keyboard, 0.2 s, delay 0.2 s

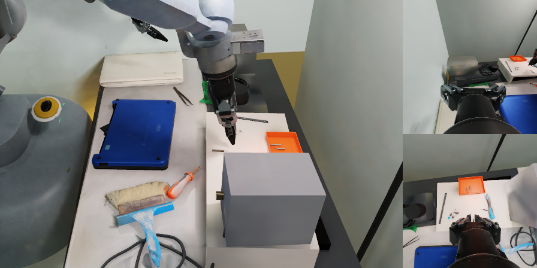R 67 552 645, 19 98 -1, -6 0 -100, 13. L -89 489 1039, 81 58 -7, -9 0 -100, 103. Camera 656, 0 64 77, 100 0 0

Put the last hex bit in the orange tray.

R> a6 f2
